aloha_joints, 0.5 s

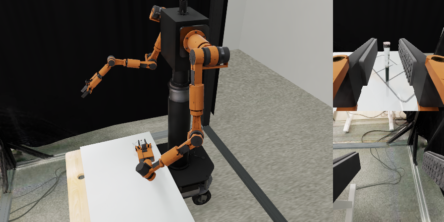R joints 111 -76 -86 -79 17 54 -8, 612 -404 228, 74 -1 -67, 0 -100 0, 73. L joints -93 -74 113 -54 -107 80 125, 294 161 156, -7 -99 -15, -100 7 4, 29. Torso joints 60. Base. Camera 510 1368 1218, -24 -79 -56, -96 29 0
[-1.618, -1.294, 1.978, -0.945, -1.873, 1.388, 2.178, 0.40, 1.942, -1.329, -1.506, -1.372, 0.299, 0.936, -0.133, 1.00, 0.060, 0.000, 0.000, 0.000]

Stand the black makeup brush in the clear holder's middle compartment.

[-1.567, -1.235, 1.980, -1.114, -1.893, 1.360, 2.079, 0.41, 1.942, -1.329, -1.506, -1.372, 0.299, 0.936, -0.133, 1.00, 0.060, 0.000, 0.000, 0.000]
